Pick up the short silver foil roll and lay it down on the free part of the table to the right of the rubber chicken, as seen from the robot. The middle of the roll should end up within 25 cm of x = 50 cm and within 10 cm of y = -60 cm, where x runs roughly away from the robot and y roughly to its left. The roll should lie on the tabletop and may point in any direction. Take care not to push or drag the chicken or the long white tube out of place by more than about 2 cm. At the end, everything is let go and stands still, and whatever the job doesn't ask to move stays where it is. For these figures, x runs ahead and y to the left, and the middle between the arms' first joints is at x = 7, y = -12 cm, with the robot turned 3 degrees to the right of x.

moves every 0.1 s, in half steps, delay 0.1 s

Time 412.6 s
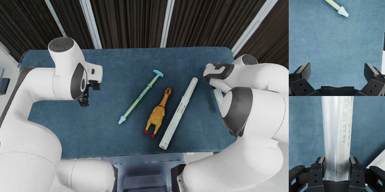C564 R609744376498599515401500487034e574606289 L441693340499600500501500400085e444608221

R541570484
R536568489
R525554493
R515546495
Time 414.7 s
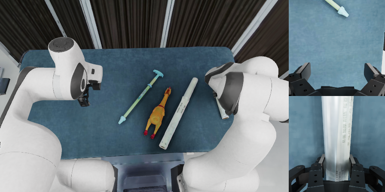C564 R616761374498599514401500487034e578614304 L441693340499600500501500400085e444608221

R499506494500500500528
R499506494500500500528
R499504494500500500521
R498500496500500500509
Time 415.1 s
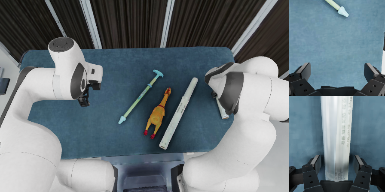C564 R616763374498599514401500487062e578615304 L441693340499600500501500400085e444608221

R498496496
R497496499
R497496499
R497496499
R497496499
R499496498
R499496498
R499470498500500500523
R497446499500500500523
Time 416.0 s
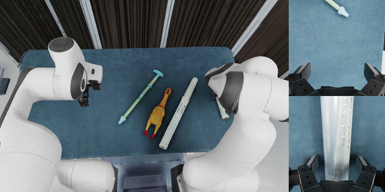C564 R616763374498599514401500487063e578614303 L441693340499600500501500400085e444608221

R497400499500500500522
R495364493498500501510
R489352490
R484356483
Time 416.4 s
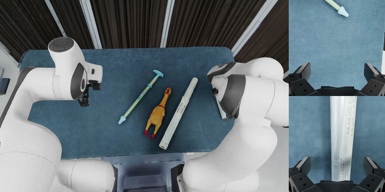C564 R618750376500599515401502486085e577610296 L441693340499600500501500400085e444608221

R483400477
R485444476
R490480476
R493498479493502499500
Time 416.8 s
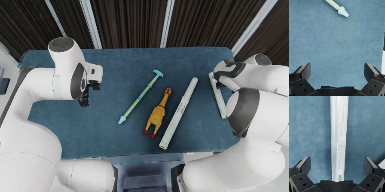C564 R617737376497598517401500486085e576605284 L441693340499600500501500400085e444608221

R497502484493502499500
R499500487493502499500
R500498491
R500496496
